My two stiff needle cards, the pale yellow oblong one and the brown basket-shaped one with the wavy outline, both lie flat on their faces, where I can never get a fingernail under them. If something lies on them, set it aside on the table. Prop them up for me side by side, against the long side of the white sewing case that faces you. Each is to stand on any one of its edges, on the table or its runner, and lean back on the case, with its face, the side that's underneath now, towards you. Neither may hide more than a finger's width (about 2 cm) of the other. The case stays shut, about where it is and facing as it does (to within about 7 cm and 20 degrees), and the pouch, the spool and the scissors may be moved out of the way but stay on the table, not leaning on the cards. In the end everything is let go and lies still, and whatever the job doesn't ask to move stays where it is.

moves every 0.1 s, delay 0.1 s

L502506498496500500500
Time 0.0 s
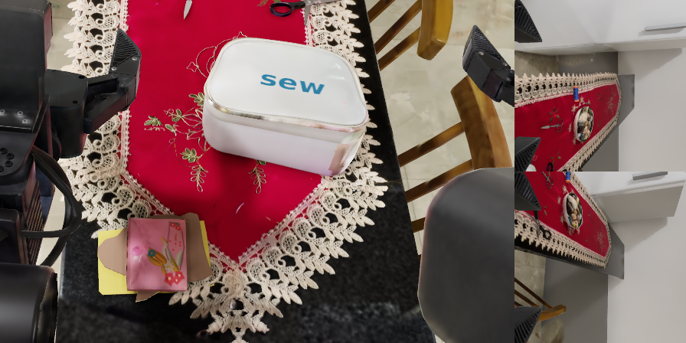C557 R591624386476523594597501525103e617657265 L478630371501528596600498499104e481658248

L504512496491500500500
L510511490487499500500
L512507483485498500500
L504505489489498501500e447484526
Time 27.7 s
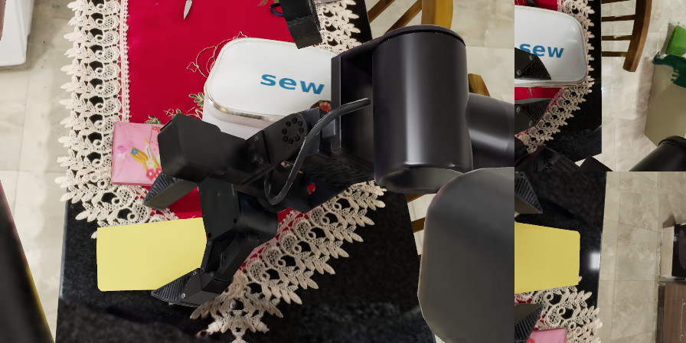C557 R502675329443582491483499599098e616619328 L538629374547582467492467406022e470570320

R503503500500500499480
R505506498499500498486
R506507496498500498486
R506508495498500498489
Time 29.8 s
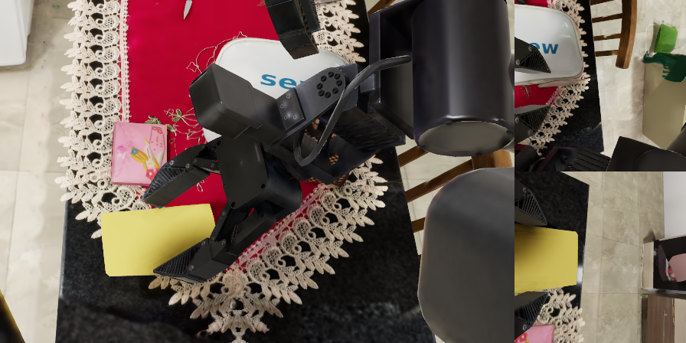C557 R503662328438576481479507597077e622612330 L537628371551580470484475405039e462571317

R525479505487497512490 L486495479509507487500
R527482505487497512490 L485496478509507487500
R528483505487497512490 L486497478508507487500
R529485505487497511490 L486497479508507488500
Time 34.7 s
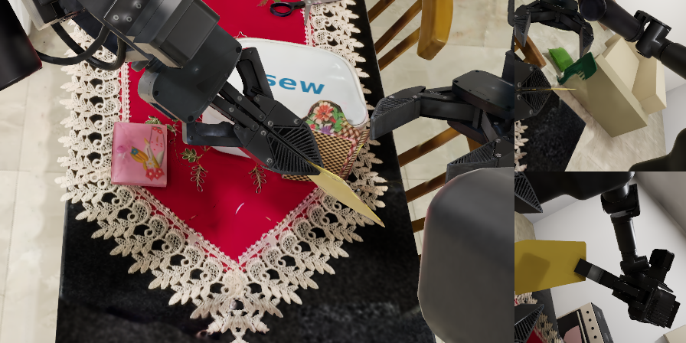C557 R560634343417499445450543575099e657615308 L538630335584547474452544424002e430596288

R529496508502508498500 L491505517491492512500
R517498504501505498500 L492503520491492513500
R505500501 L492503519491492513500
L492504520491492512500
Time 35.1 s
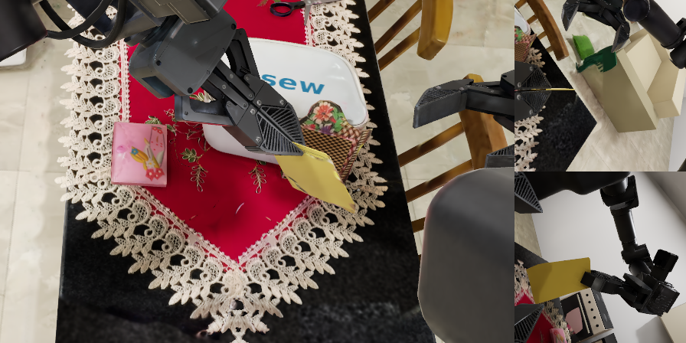C557 R569633347412502452457542580099e663611303 L534632342578557476455525414002e431592290

L492505520491492512500
L493506521491492513500
L493505520491492513500
L494505520491492513500
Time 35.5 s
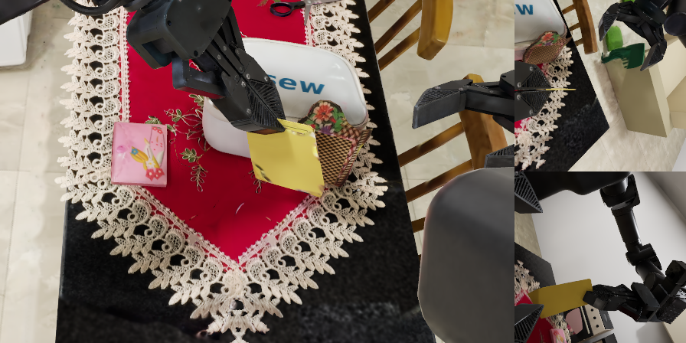C557 R569633347412502452457543580099e663611303 L530635349571566476462507408002e433588295

L494506520491492513500
L495507520491493513500e521495521
L496508519492493512500e521496520
L501504512495495506500
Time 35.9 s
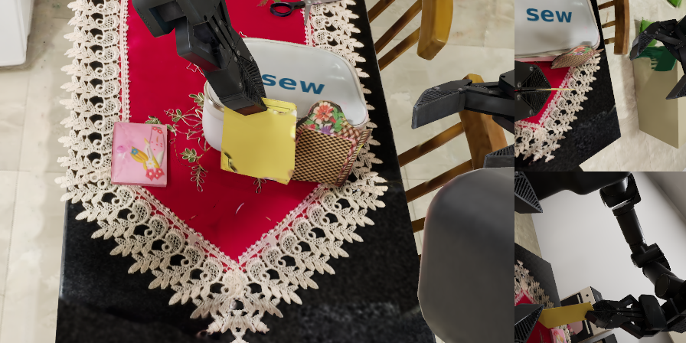C557 R569633347412502452457543580099e663611303 L526638356560576473474486404002e440583303

L500505509496497506500
L497507509495496507500
L499506509495496506500
L499505508496497505500
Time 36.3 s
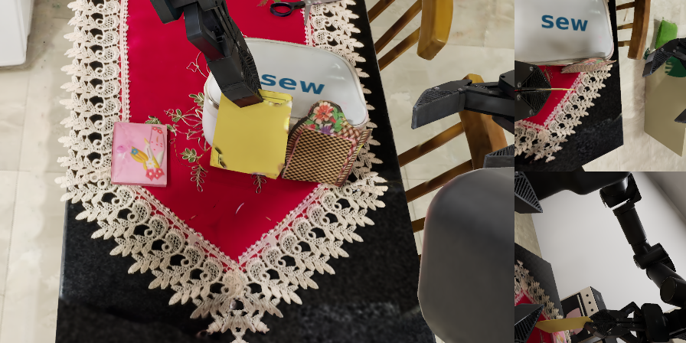C557 R569633347412502452457543580099e663611303 L525641361553579470484475404002e446582308

L500504506498498504500
L501504504498498504500
L500505505497497504500
L500506505497497504500
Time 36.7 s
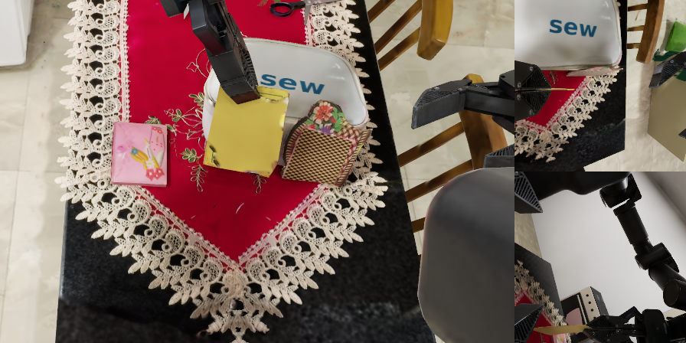C557 R569633347412502452457543580099e663611303 L525642363550581469488471405002e449581311

L500505504498498503500
L501502502
hold
hold
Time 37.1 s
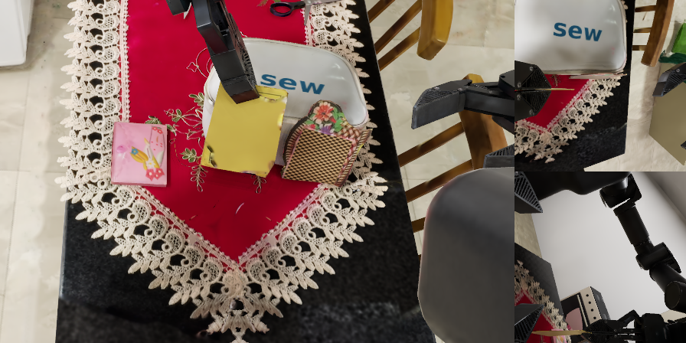C557 R569633347412502452457543580099e663611303 L525644364548582468492468406002e452580313

hold
L501504505
L501506508
L502510508
L501512506
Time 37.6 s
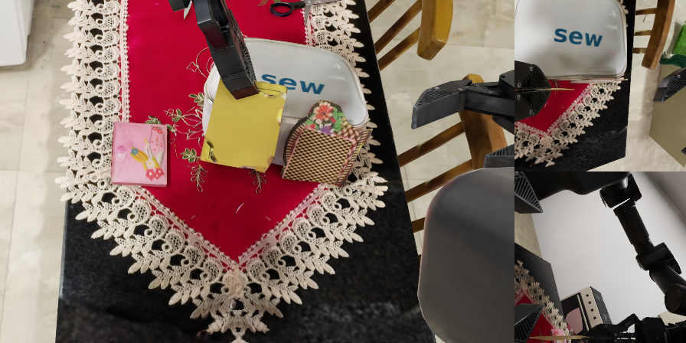C557 R569633347412502452457543580099e663611303 L525645367548582468492468406002e454581314

L501510503
L501508502
L501504501500500500522
L501502499499500500522
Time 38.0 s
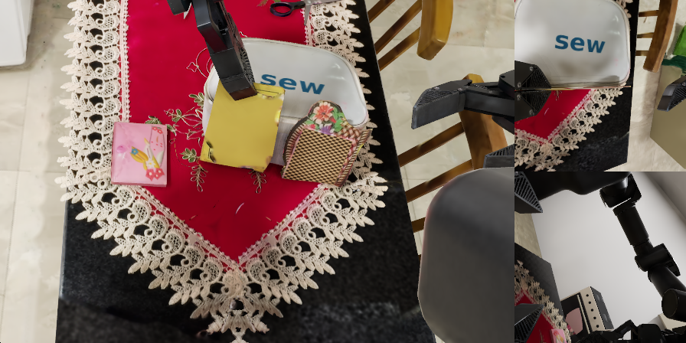C557 R569633347412502452457543580099e663611303 L525648369548582468492468406003e455583315

L501501499500500500518
L501501499500500500507
hold
hold
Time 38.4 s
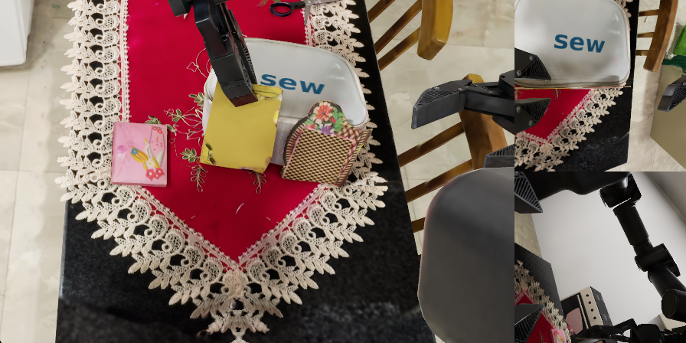C557 R569633347412502452457543580099e663611303 L525648368548582468492468406022e456583315

L494491504
L488481508
L485473513
L484471513
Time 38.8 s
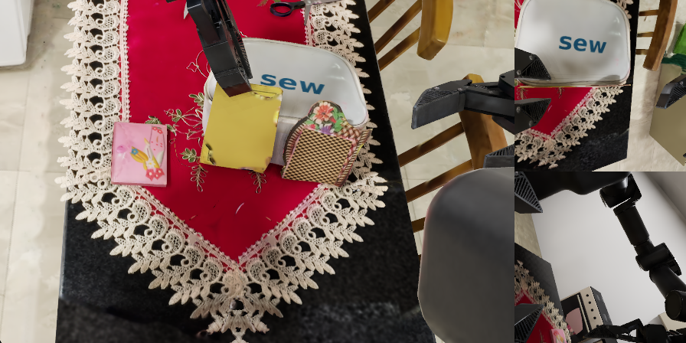C557 R569633347412502452457543580099e663611303 L522644370548581467492467406022e456581315

L481466516
L479461518
L487474513
L497490506
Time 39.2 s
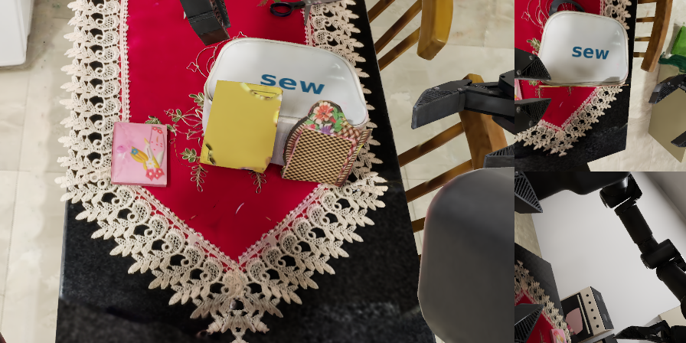C557 R569633347412502452457543580099e663611303 L514631375548581468492467406022e457576315

hold
hold
hold
hold
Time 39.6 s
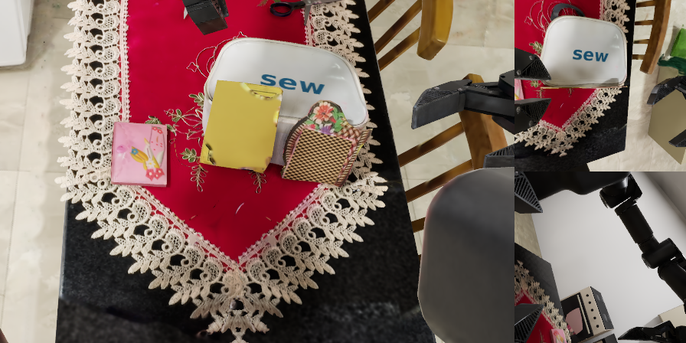C557 R569633347412502452457543580099e663611303 L514630376548582468492468406022e457575315

hold
hold
hold
hold
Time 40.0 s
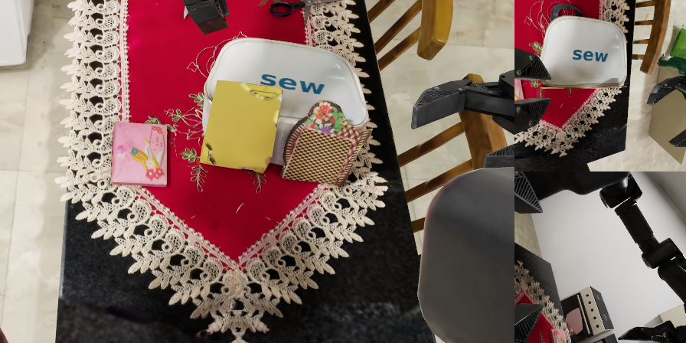C557 R569633347412502452457543580099e663611303 L514630376548582468492468406022e457575315

hold
hold
hold
hold
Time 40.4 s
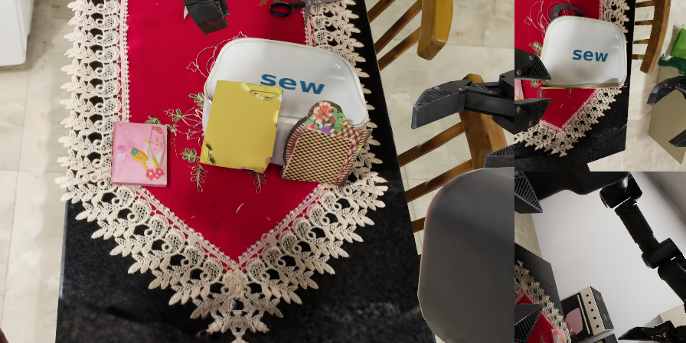C557 R569633347412502452457543580099e663611303 L514630376548582468492468406022e457575315

done
